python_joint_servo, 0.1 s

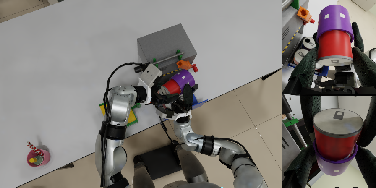R joints -25 -19 49 -3 -33 53 -61, 347 -111 241, 76 -13 63, -64 -21 74, 64. L joints -93 24 -45 44 -51 68 -57, 337 -69 242, 0 -85 -53, -86 -27 44, 52. Camera 175 81 869, 28 -10 -96, -33 -94 0
right.servo_j([-0.435, -0.329, 0.864, -0.051, -0.581, 0.919, -1.056])
right.gripper.move(0.064)
left.servo_j([-1.629, 0.417, -0.788, 0.770, -0.899, 1.182, -0.991])
left.gripper.move(0.052)

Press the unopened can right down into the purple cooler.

right.servo_j([-0.436, -0.316, 0.864, -0.054, -0.589, 0.915, -1.056])
right.gripper.move(0.074)
left.servo_j([-1.628, 0.410, -0.796, 0.779, -0.897, 1.166, -1.004])
left.gripper.move(0.011)
